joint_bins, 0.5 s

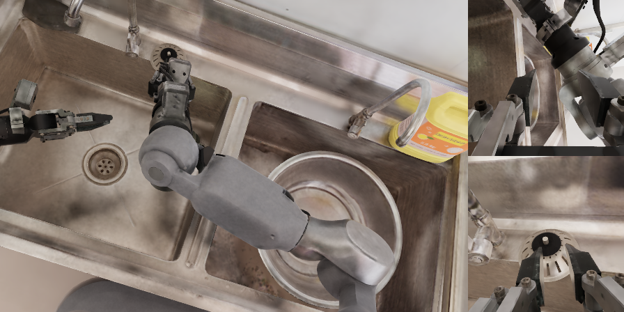R joints -9 80 -49 91 79 -14 66, 587 160 46, 83 25 -50, 27 -96 -3, 24. L joints 57 4 17 -109 -130 17 44, 384 222 130, 52 -84 -16, -9 -24 97, 39. Camera 139 49 863, 34 -9 -94, 29 -94 19

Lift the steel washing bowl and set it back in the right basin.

116 105 153 173 149 141 143 73 128 128 128 128 128 128 128 116
